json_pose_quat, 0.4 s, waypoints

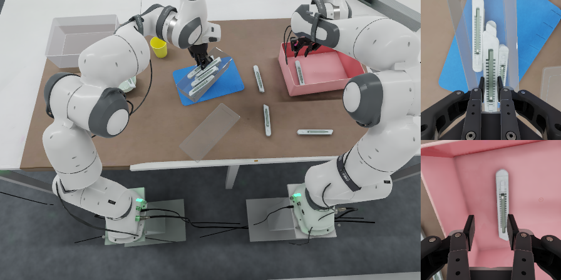R 595 -393 120, 0 0 -100, -5 -100 0, 41. L 552 50 124, -1 -4 -100, -75 -66 3, 22. Camera -156 20 1026, 37 0 -93, -4 -100 -2
{"right": {"position": [0.595, -0.393, 0.120], "rotation": [0.002, 1.000, -0.023, -0.002], "gripper": 0.041}, "left": {"position": [0.552, 0.050, 0.124], "rotation": [0.018, 0.912, -0.410, 0.002], "gripper": 0.022}}

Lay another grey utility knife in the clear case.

{"right": {"position": [0.603, -0.416, 0.062], "rotation": [0.001, 1.000, 0.011, -0.002]}, "left": {"position": [0.560, 0.039, 0.093], "rotation": [-0.001, 0.903, -0.429, -0.002], "gripper": 0.000}}
